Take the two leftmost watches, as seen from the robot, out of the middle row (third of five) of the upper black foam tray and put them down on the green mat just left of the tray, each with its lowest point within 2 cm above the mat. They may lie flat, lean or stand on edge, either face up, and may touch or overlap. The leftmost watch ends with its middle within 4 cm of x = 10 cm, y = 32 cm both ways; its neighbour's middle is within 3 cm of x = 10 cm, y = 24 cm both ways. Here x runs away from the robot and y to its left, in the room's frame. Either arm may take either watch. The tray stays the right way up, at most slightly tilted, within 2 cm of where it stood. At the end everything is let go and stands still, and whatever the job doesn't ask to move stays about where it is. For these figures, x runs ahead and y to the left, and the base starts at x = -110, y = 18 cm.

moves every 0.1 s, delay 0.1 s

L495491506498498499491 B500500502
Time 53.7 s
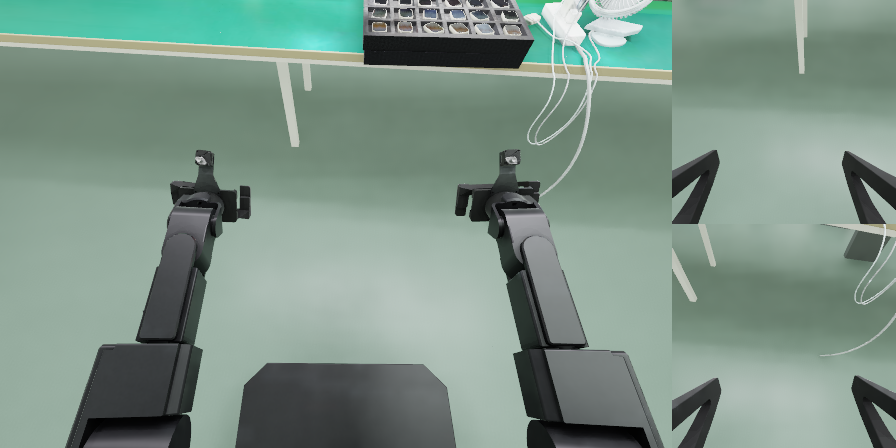C560 R580630351511552585599486496099e583607233 L436632349488555583599515504099e434607232

L493485511496496497491
L486467524497492496485
L482457531496490495491
L483454533496491494486
L482456532496491495490
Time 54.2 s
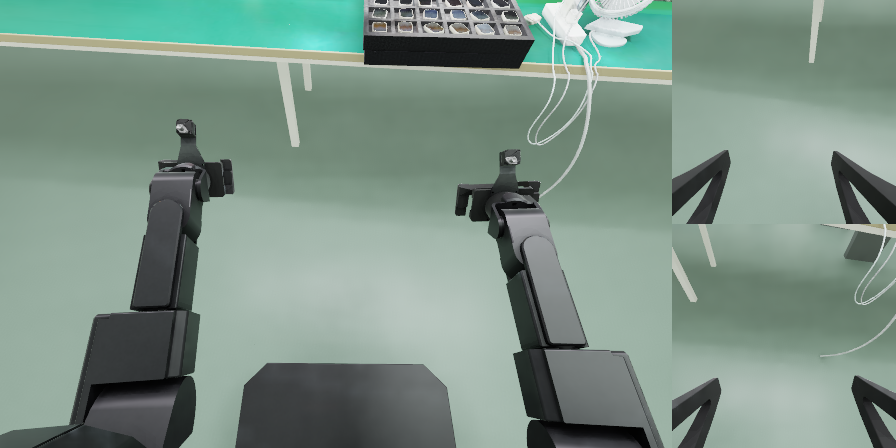C560 R580630351511552585599486496099e583607233 L430625355483564575599511513081e434606242

L482462529494490495485
L481465529493490495491
L481467529493491494486
L479466528492490495490
L479471524493491496485
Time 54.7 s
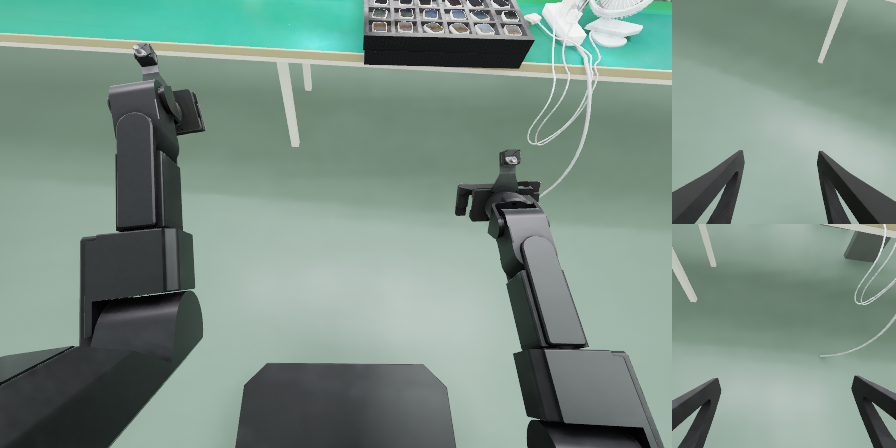C560 R580630351511552585599486496099e583607233 L421603370479575563595501530055e434597266

L481474523494492497491
L484484516494493498495
L487488513495495498500
L491496506496497499500
L494501502
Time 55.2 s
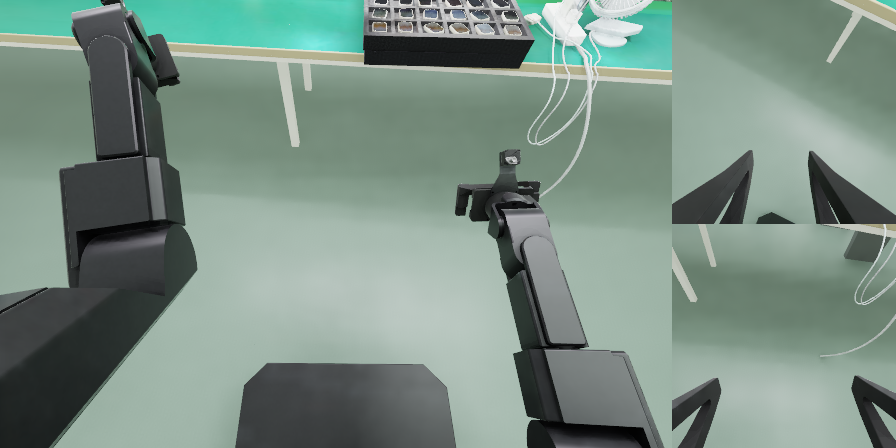C560 R580630351511552585599486496099e583607233 L415590379477580555591498541043e432586282

L496505499
L497504499
L497503499
L498502499
hold
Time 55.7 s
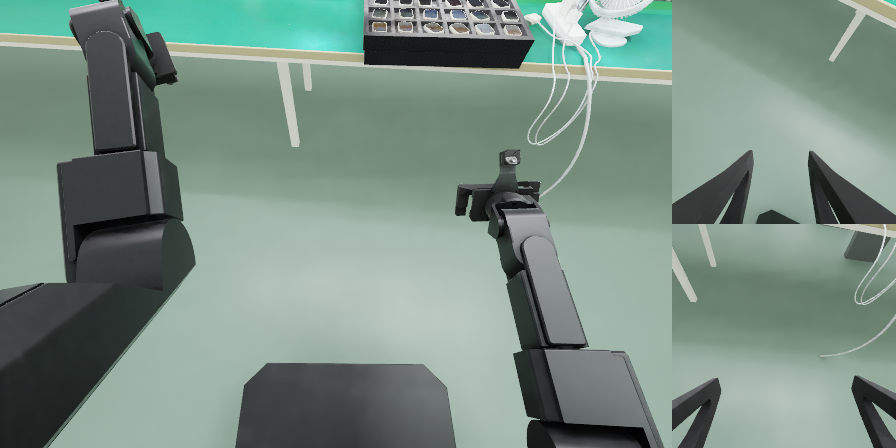C560 R580630351511552585599486496099e583607233 L414591379477581553591499542043e432585283

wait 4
B505500496
B510501492
B515501488
B518502487
B520502486
B520503486
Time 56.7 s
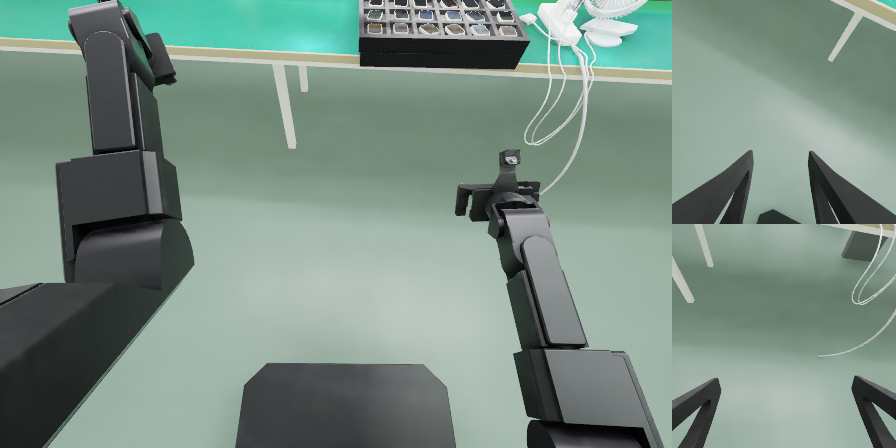C560 R580630347513552584599486494099e581607229 L414591380477581553592499540043e430585282

B520503486
B520503486
B520503486
B520503486
B520503486
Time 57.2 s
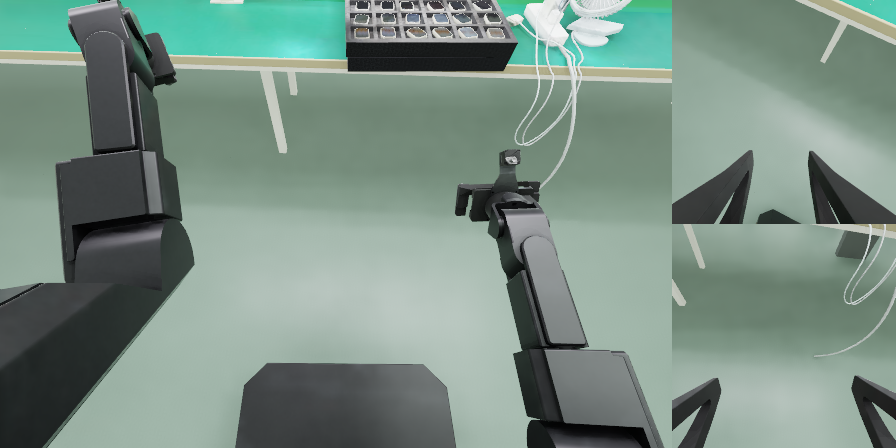C560 R581630347512552585599486494099e583607229 L415591378477581553591499541043e432585281

B520502486
B520502486
B520502486
B520503486
B520503486
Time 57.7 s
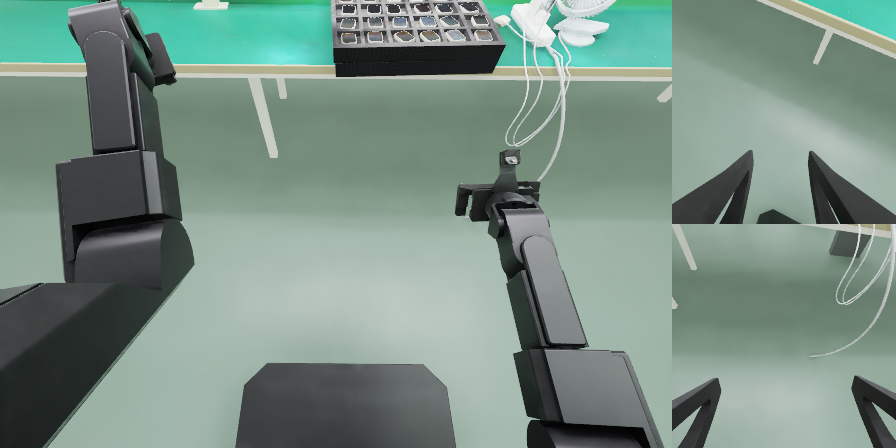C560 R581631350513552584599486493099e581608231 L415592382478581553592499540043e431586285

B520503486
B521503486
B521503486
B521503486
B520502486
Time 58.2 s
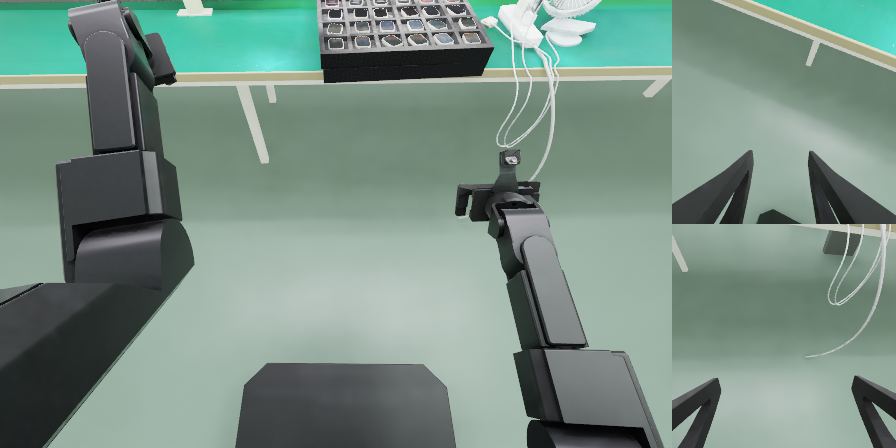C560 R582627348512552585599486494099e583604230 L415589379477581553591499541043e433582282

B520502486
B520502485
B520502486
B520502486
B520502486
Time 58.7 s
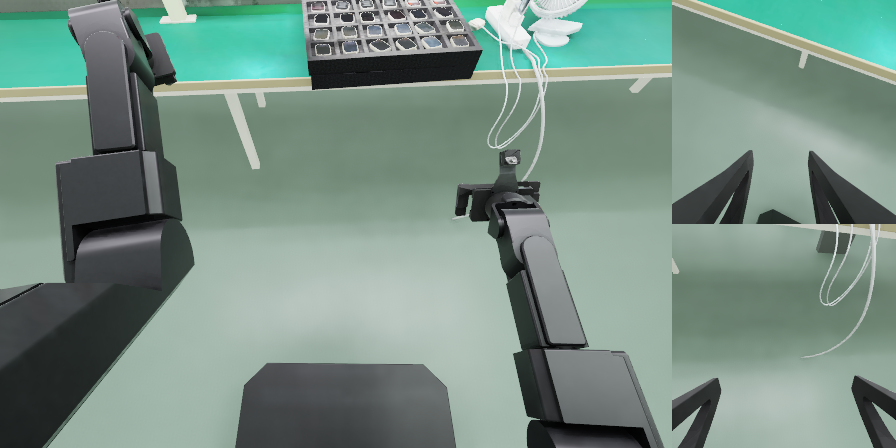C560 R578631346512552585599486494099e580608228 L412593378477581553591499541043e429586281

B520501486
B520501485
B520501486
B521501486
B521501486
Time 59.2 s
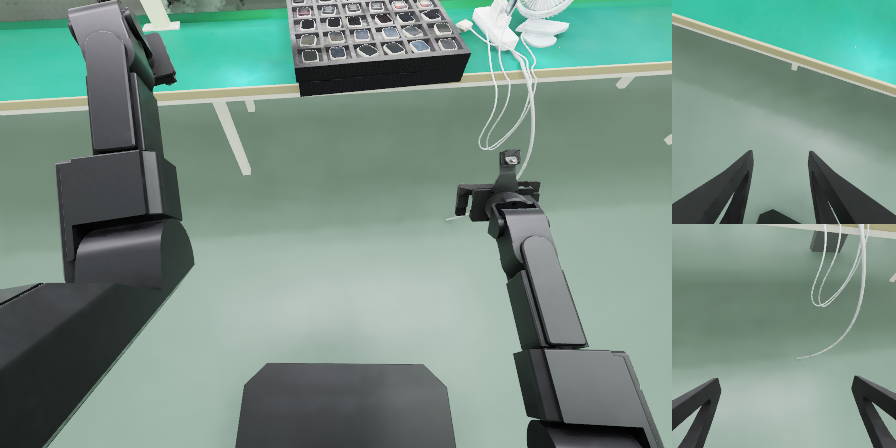C560 R582630348513552584599486494099e582607230 L415592380477581553592499540043e432585283

B521501486
B521501486
B520501486
B520501486
B520501486
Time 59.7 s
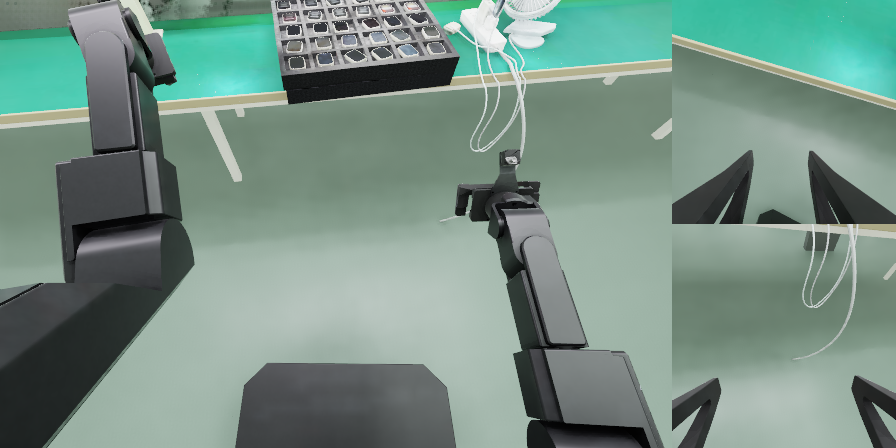C560 R579629350513552584599486494099e580606232 L413590382477581553592499540043e430584285

B520501486
B520501486
B521501486
B521501486
B521501485
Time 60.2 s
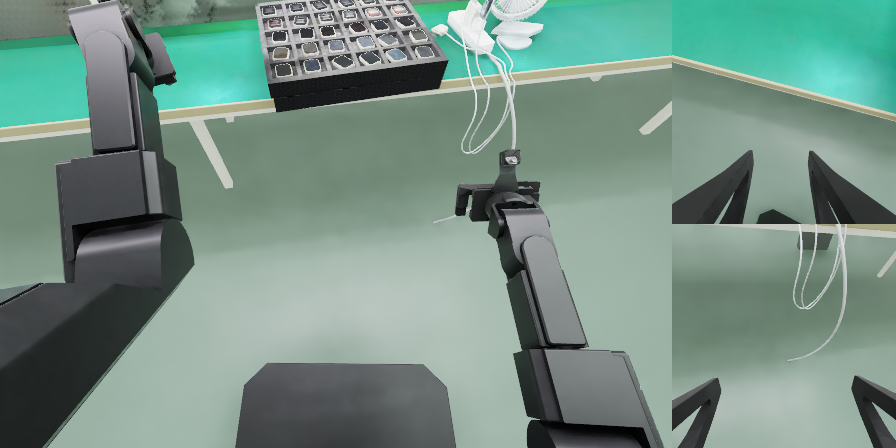C561 R581631347513552584599486494099e582608229 L415592380477581553592499540043e431586283

B521501485
B520501486
B520501486
B520501486
B520501486
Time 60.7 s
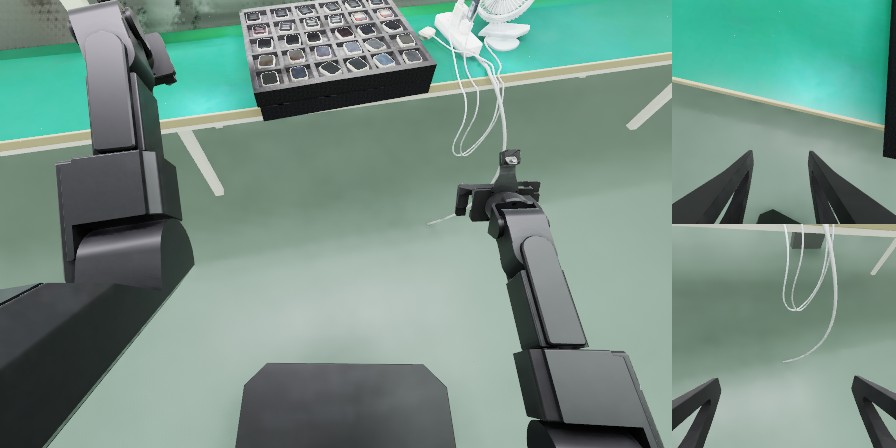C560 R579630349512552585599486494099e581607231 L413591380477581553591499541043e430585283

B521501486
B521501486
B521501486
B520501486
B520501486
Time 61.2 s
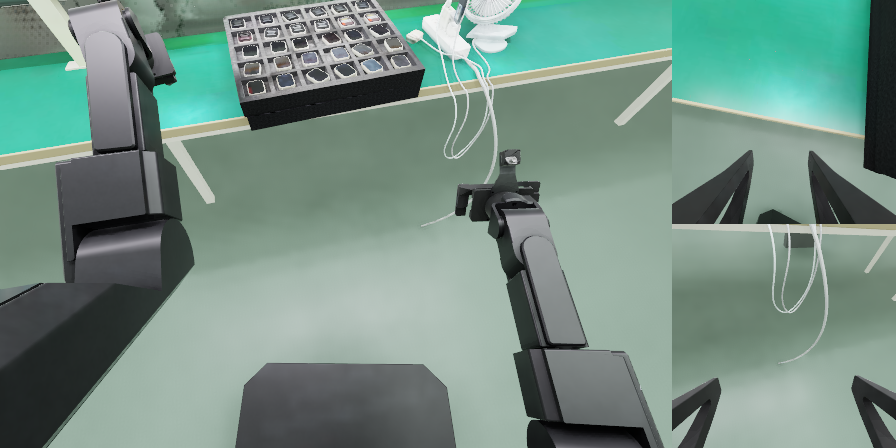C560 R581630350512552585599486494099e582607232 L414592381477581553591499541043e432585284

B520501486
B520501486
B521501486
B521501486
B521501486
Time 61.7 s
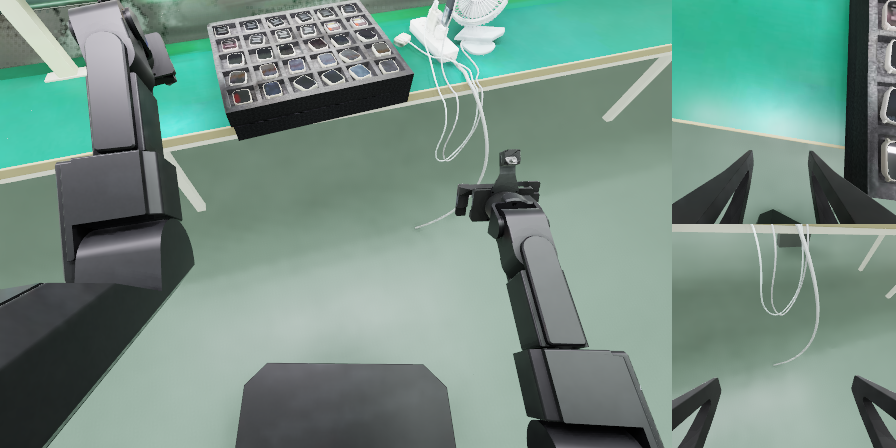C560 R581625346513552585599486494099e583602228 L415586377477581553591499541043e432580280

B521501486
B520501486
B520501486
B520501486
B520501486
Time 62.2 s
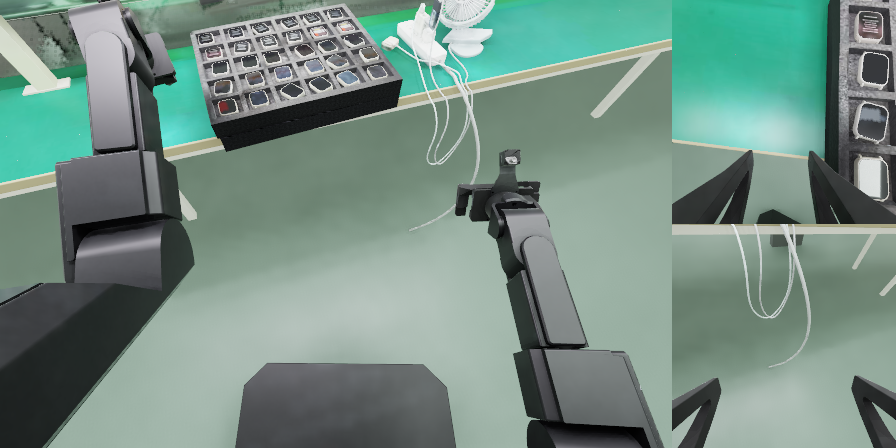C560 R580629349513552585599486494099e581606231 L413590380477581553591499541043e430584283

B521501486
B521501486
B521501486
B521501486
B521501486
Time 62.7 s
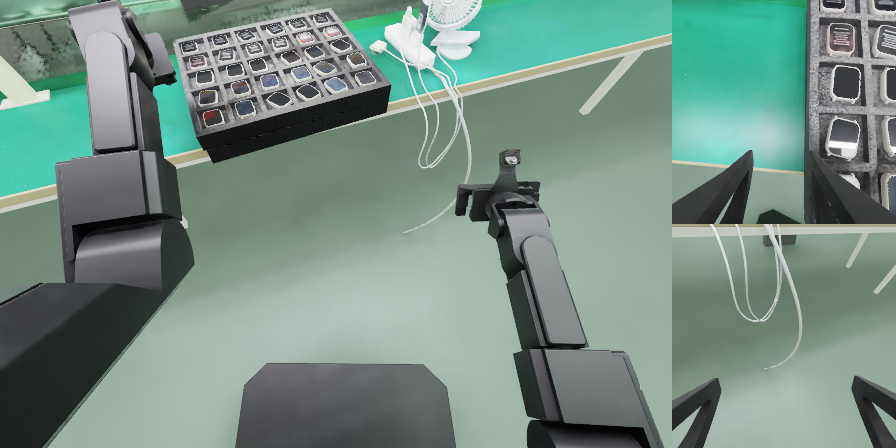C560 R581630348513552584599486494099e581607230 L415591381477581553592499540043e431585284

B520501486
B520501486
B520501485
B520502486
B521502486
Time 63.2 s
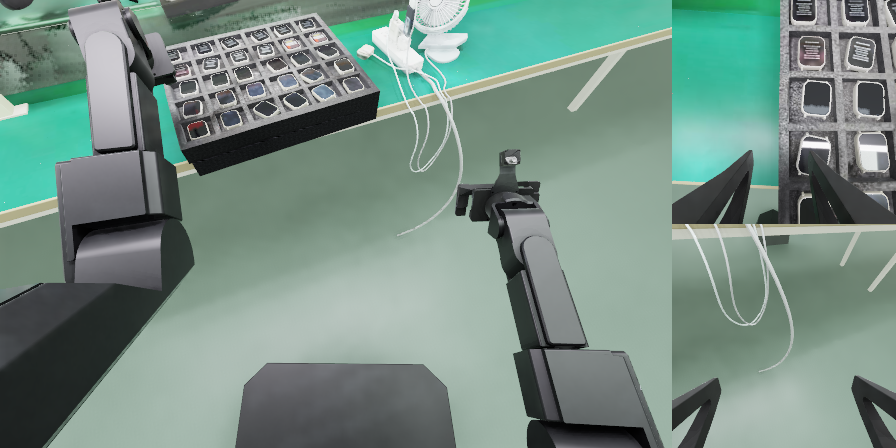C560 R578626351512552585599486495099e581603233 L412587381477581553591499541043e429581284

B521502486
B521501486
B521501486
B516501490
B511500494
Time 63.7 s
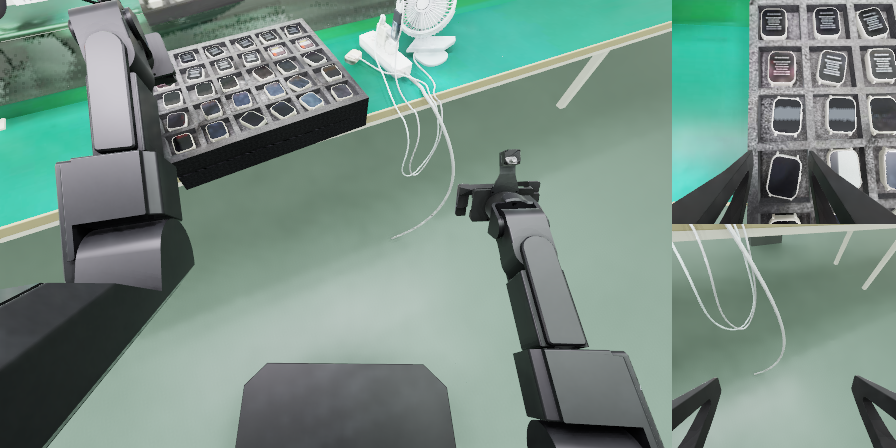C560 R584628349512552585599486495099e587604231 L417589379476581553591499542043e435582281

B506500497
hold
hold
hold
L498505501
L496511502
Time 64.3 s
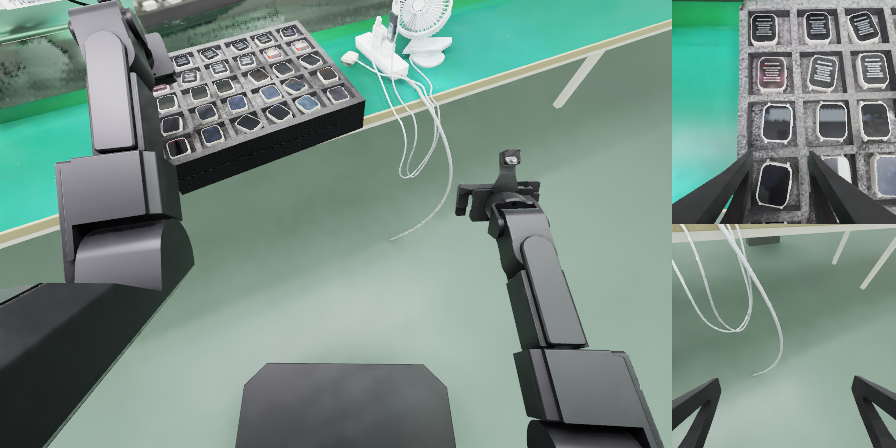C560 R578630347513552584599486494099e579606228 L412591379477581554592499540043e429584282

L495518503
L495519503
L495519501
L496515500
L495513500
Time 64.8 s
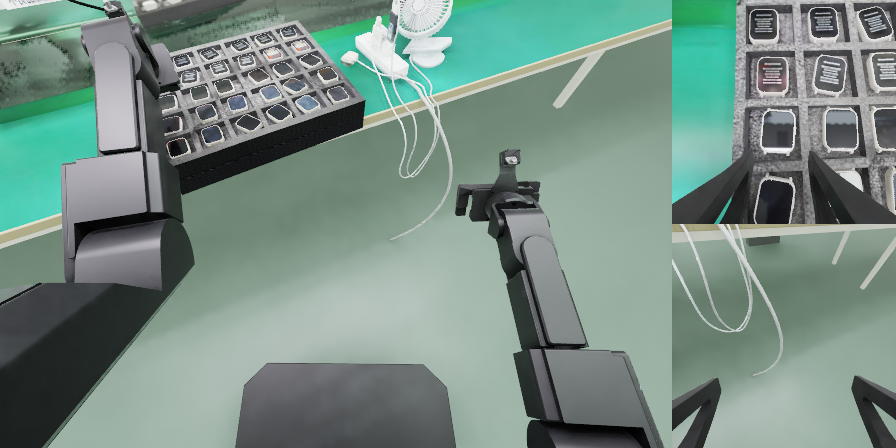C560 R578630347513552584599486494099e579606228 L411596381476581554592500540043e429585282

L495512500
L495511499
L495509499
L494509499
L494509499
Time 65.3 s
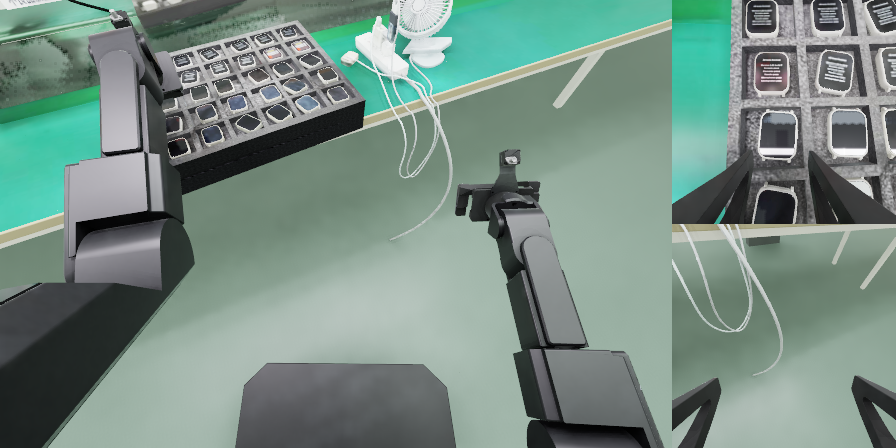C560 R578630347513552584599486494099e579606228 L410600382477581554592500540043e429585282

L494507498
L495504498
L495502498
L495502498
L495502498
L495502498
L495501498
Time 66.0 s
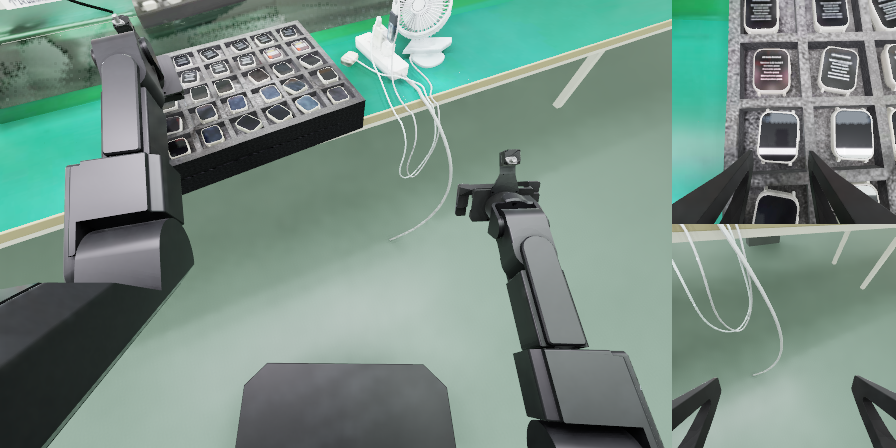C560 R578630347513552584599486494099e579606228 L410602382477581554592500540043e429585282

L497502498
L499502499
hold
hold
hold
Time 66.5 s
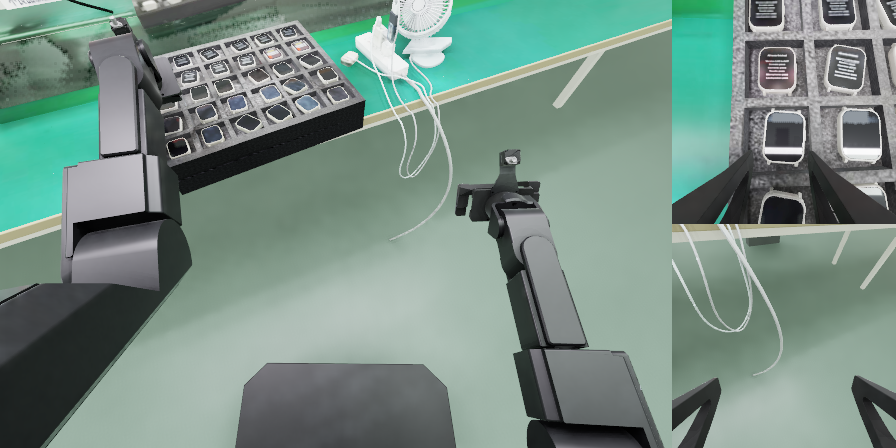C560 R578630347513552584599486494099e579606228 L409602382477582553591500540043e428585281

hold
L500502500
L501506500
L500509500
L500510500
L499508502
L498506504
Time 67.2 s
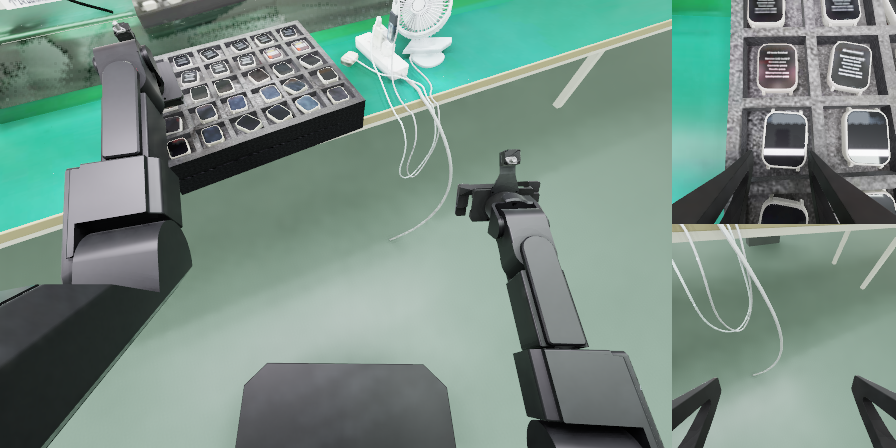C560 R578630347513552584599486494099e579606228 L408605382476581553591500540043e428585281

L497503504
L496500505
L495498507
L496498507
L497497505500500500482
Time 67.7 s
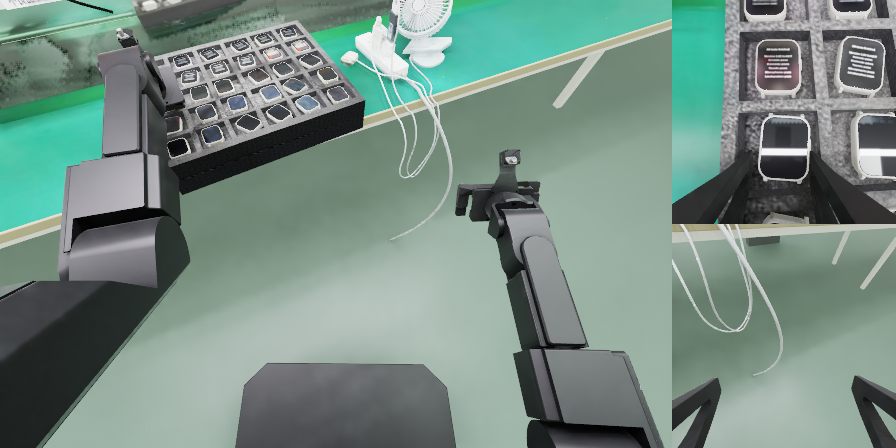C560 R578630347513552584599486494099e579606228 L407608384477582553592500540043e427584282

L498495504500501500482
L498495503500500500489
L498495503501500500490
L499495503501500500490
L499496502
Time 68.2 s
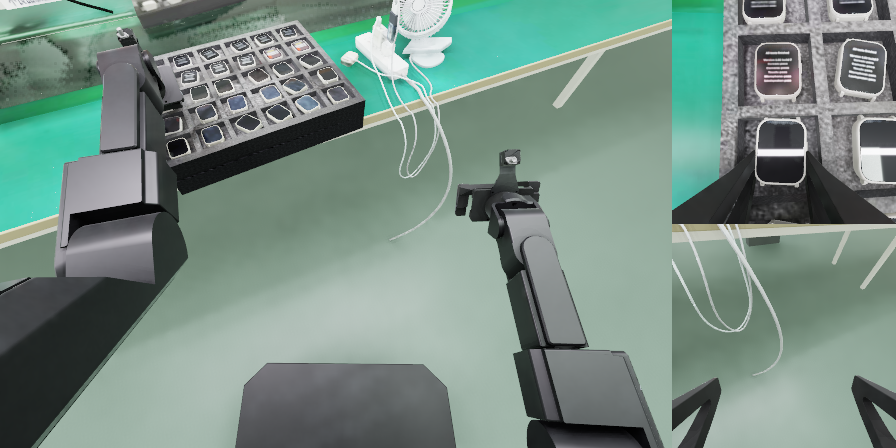C560 R578630347513552584599486494099e579606228 L407608384477582552592500539036e427583283

L499496502
L499496502
L500496501
L500497501
L500497501
L500497501
L500497501
hold
L500494500
L500489500
L499480499
L497474498
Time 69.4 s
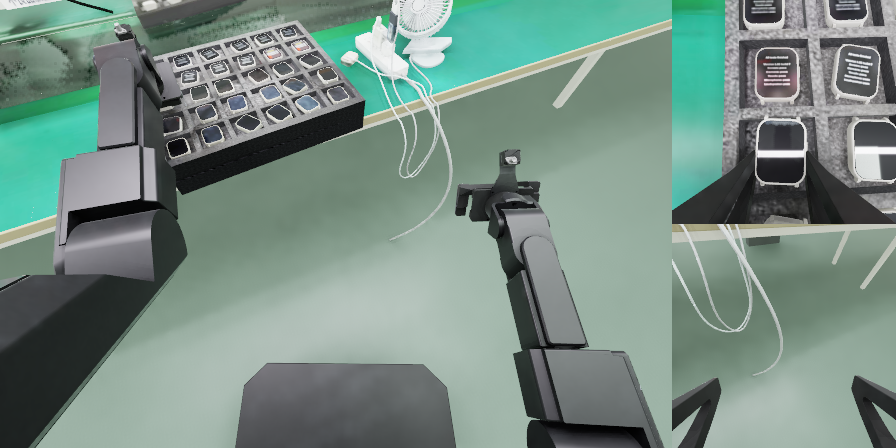C560 R578630347513552584599486494099e579606228 L407606384478583552592500539036e426582283

L485475493
L474480487
L478490489
L478499486
L479508483
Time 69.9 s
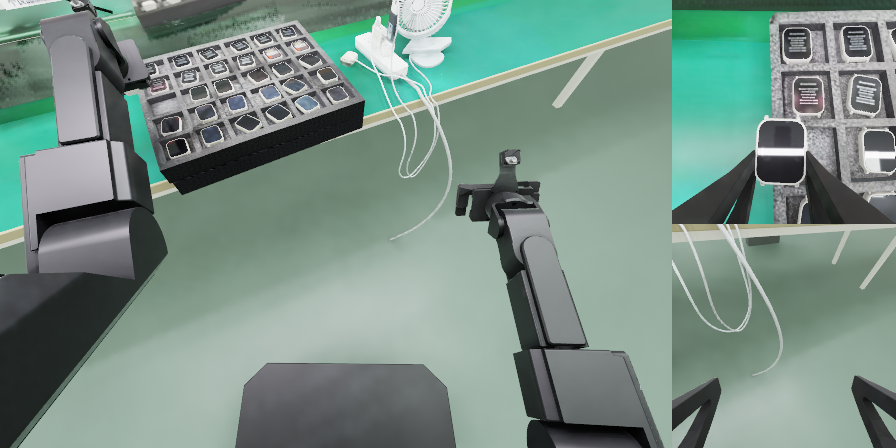C560 R578630347513552584599486494099e579606228 L398595382477581554592499540036e421581282

L470509479
L465506478
L468504480
L471505481
L470508480
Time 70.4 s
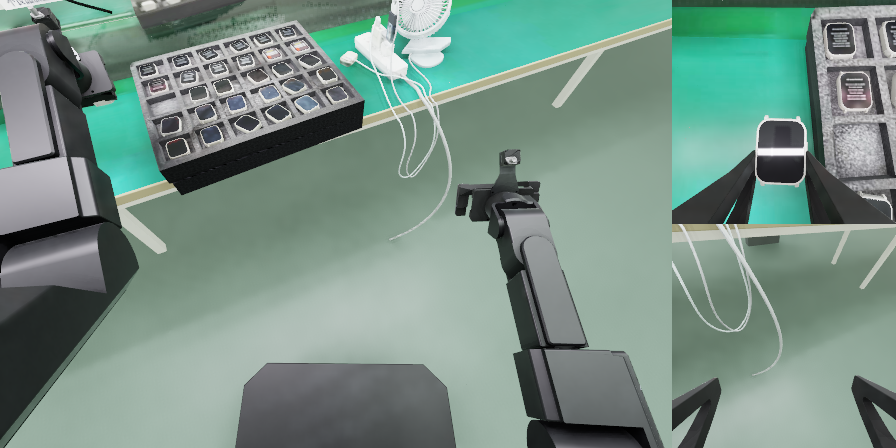C560 R578630347513552584599486494099e579606228 L384595374478581554592499539036e413581276

L469510480
L470511480
L473521481
L476532482
L480538482496500499490
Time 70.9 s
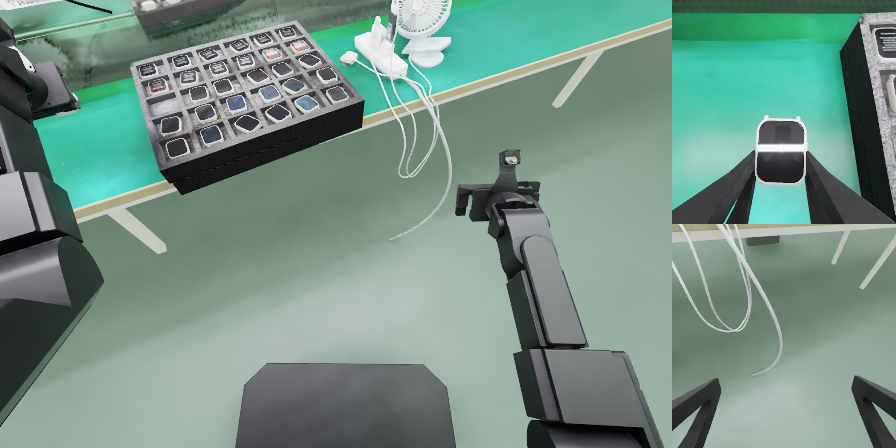C560 R578630347513552584599486494099e579606228 L369597368477579556592499539036e405581269

L486542484496499499490
L493542490497499499490
L499540491496500498490
L501537491496501498490
L502531493497501499490
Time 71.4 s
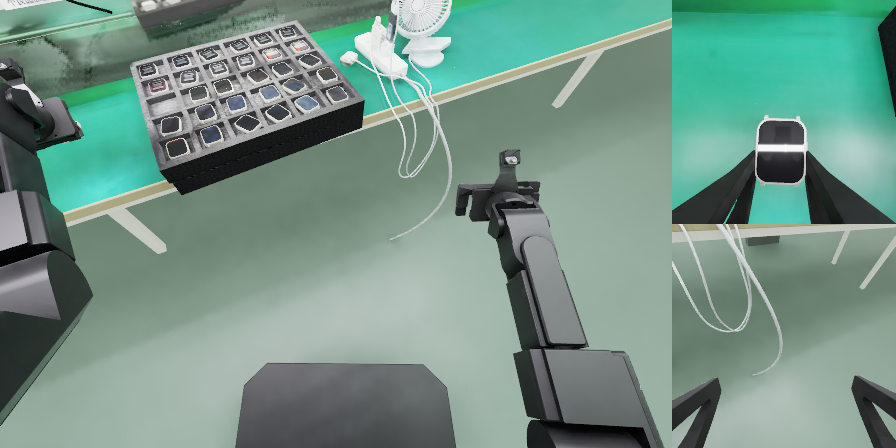C560 R578630347513552584599486494099e579606228 L363610365476580555592500540036e403582266

L503529493497500499490
L503525494497500499490
L504523494497501499490
L505521495497501499490
L505520495497500499490
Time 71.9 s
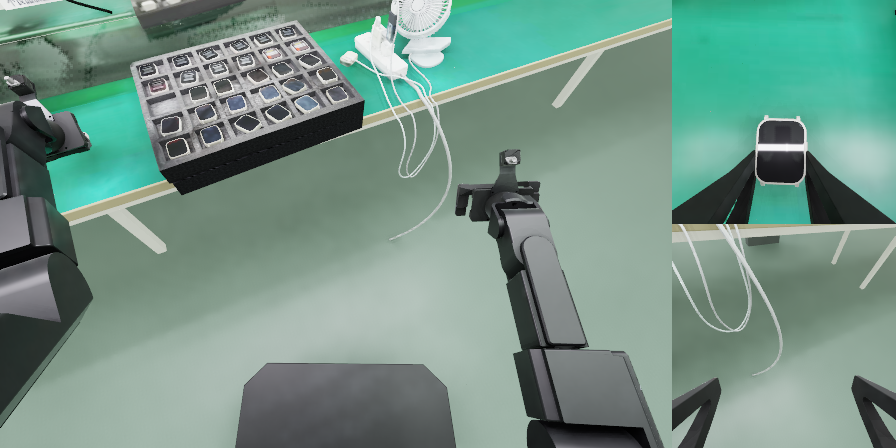C560 R578630347513552584599486494099e579606228 L362617365476580555592499540036e403582265

L505519495
L507518496
L507518496
L507517496497501499514
L507516496497501499508
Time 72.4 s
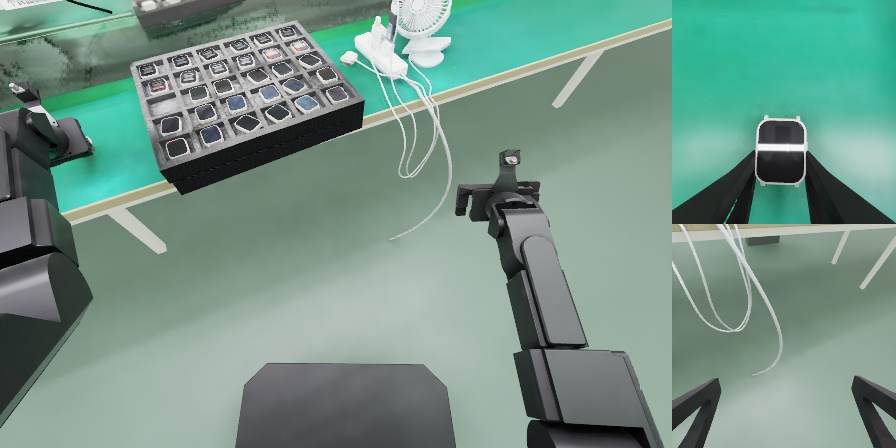C560 R578630347513552584599486494099e579606228 L362619364476580555591499541036e403582265

L507513497498501500505
L507512497
L507511497
L507511496
L507511496
L505510496
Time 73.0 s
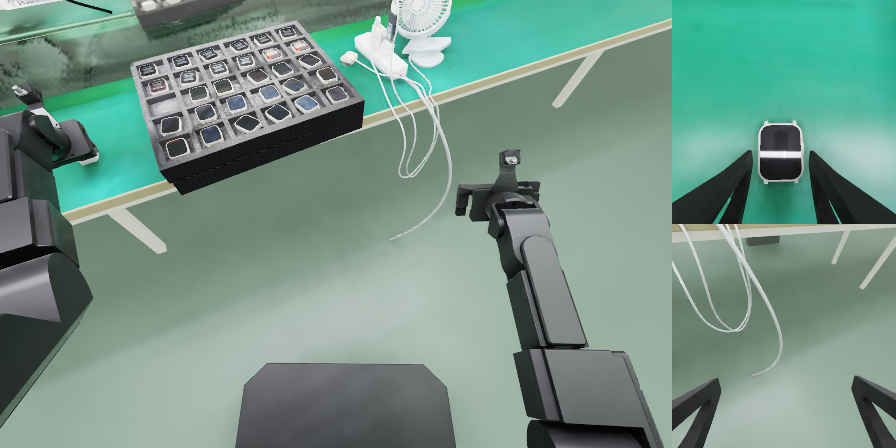C560 R578630347513552584599486494099e579606228 L362621364476580555591499541045e403582265

L504507498
L504503500
L504503500
L503502501
L502502500
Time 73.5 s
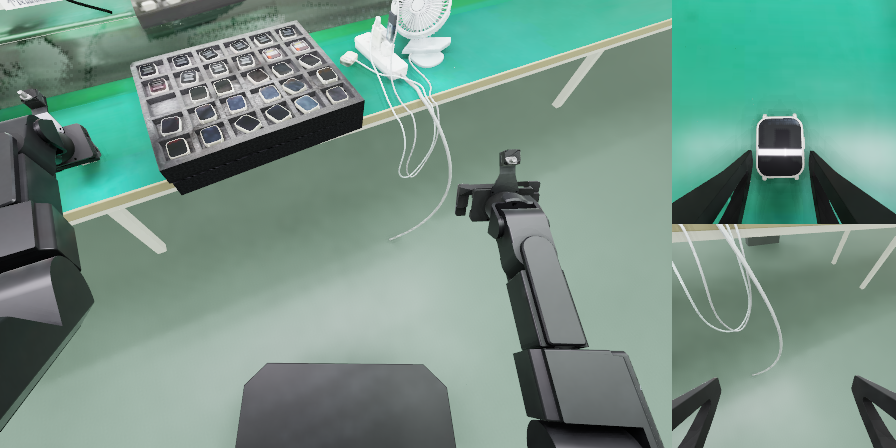C560 R578630347513552584599486494099e579606228 L362623363476581554592500540045e403583265

hold
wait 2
L500493500
L500486500
L501472503
L503461506
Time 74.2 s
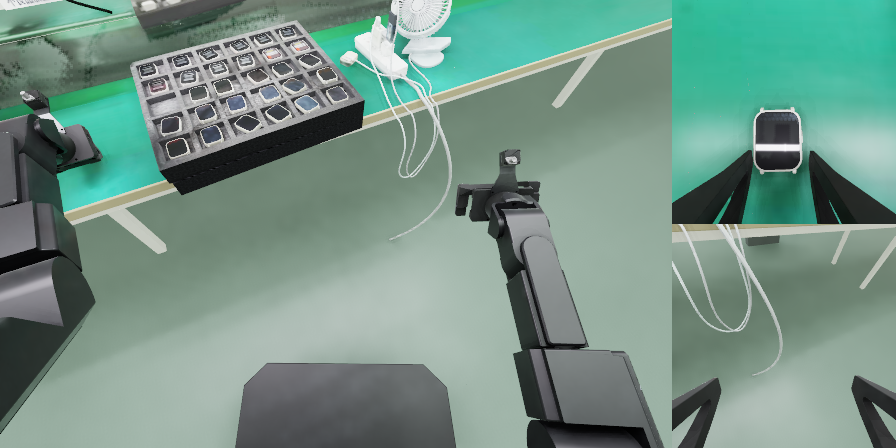C560 R578630347513552584599486494099e579606228 L364622362477583551592500540045e404583265

L515458513504500501500
L528460519504500501500
L536466523504501500500
L536466525504502500500
L529467522504501501500
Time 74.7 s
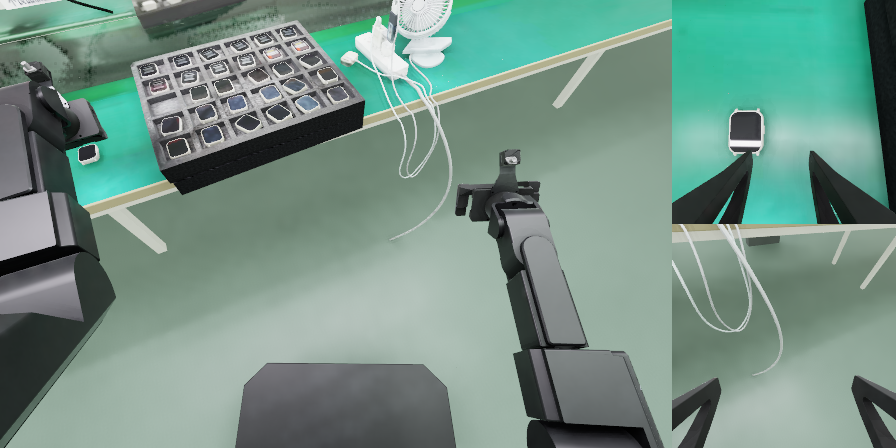C560 R578630347513552584599486494099e579606228 L374611366478584550591500541045e408584268

L529469521504500501500
L532472520503501501500
L533472521504501501500
L532474521504501501500
L533477521503501500500
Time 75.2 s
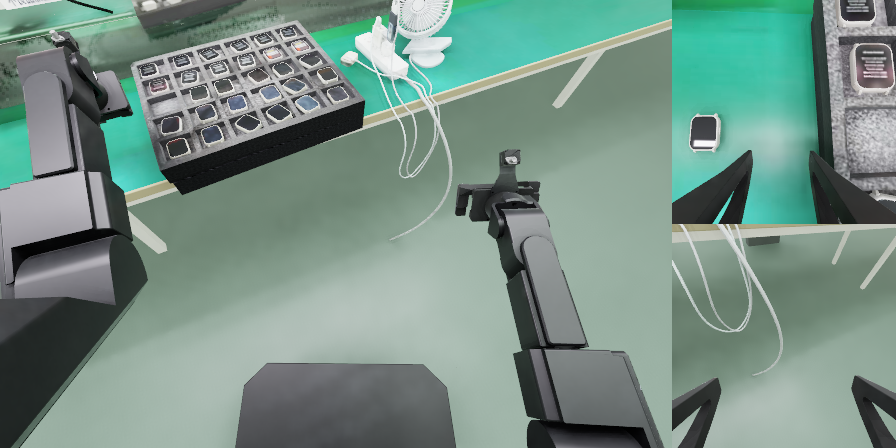C560 R578630347513552584599486494099e579606228 L389603373477583551591501541045e416584275

L533479520
L534482520503501500500
L534486520
L534489519
L535491520
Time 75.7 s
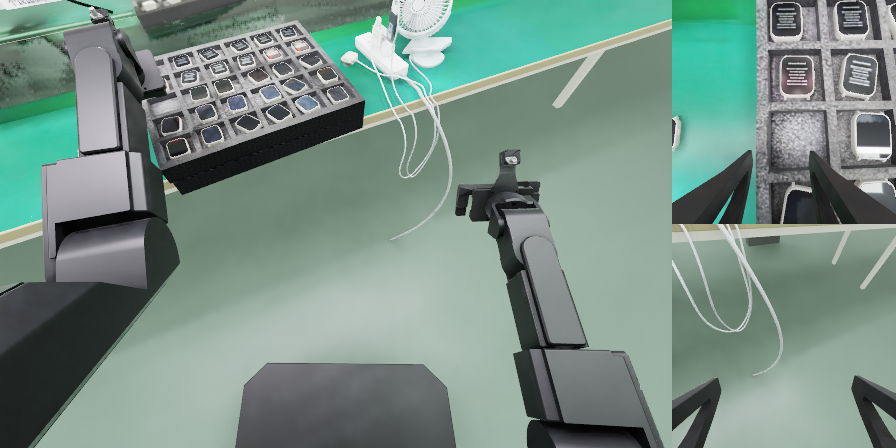C560 R578630347513552584599486494099e579606228 L405598381477582552591500541045e425583281

L532493519
L527494516
L521496512
L515498510
L513499509
